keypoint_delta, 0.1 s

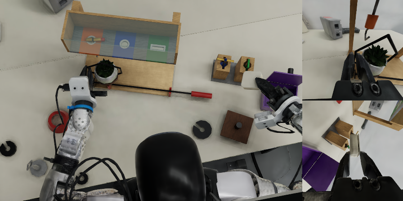R 289 946 314, -49 40 77, -50 -86 13, 21. L -175 990 366, 2 22 97, 100 -2 -1, 4. Camera 1085, 0 96 27, 100 0 0

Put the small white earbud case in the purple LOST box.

R530506493508500502525538497 L492497498482509500491508498
